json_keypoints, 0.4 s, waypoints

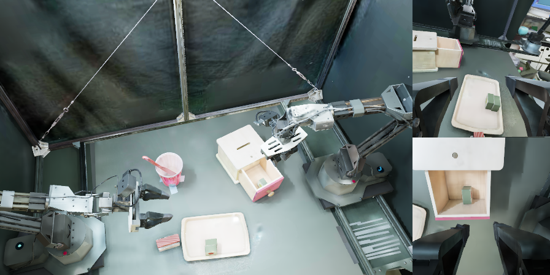R 48 -239 179, 0 -1 -100, 26 -97 1, 29. L -32 147 212, -13 -96 -24, -97 8 21, 61. Camera -442 141 1094, 57 -15 -81, -25 -97 0
{"right": {"points": [47.7, -237.2, 298.9, 42.1, -215.3, 178.6, 54.4, -262.2, 179.3]}, "left": {"points": [-16.9, 262.9, 240.5, -71.5, 150.4, 220.5, 7.2, 144.2, 203.4]}}

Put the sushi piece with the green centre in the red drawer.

{"right": {"points": [46.0, -245.8, 302.5, 40.0, -224.4, 182.2, 52.4, -270.6, 182.9]}, "left": {"points": [-16.8, 262.8, 240.6, -71.5, 150.4, 220.6, 7.2, 144.2, 203.6]}}
